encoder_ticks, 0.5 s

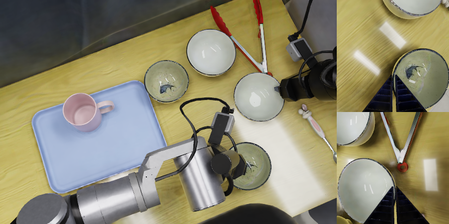R joints -3 -65 12 -94 -79 51 -91, 352 -382 53, 40 28 -87, 9 -96 -26, 6. L joints -62 8 -75 -89 43 67 33, 237 -185 52, 10 -40 -91, -62 -74 26, 7. Camera 167 -5 1014, 23 -10 -97, -38 -93 0
2013,1303,2184,979,1148,2629,1018,6,1342,2137,1189,1039,2543,2805,2425,7

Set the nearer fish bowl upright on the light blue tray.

2034,1269,2160,923,1144,2642,1062,0,1325,2167,1212,960,2559,2858,2398,0
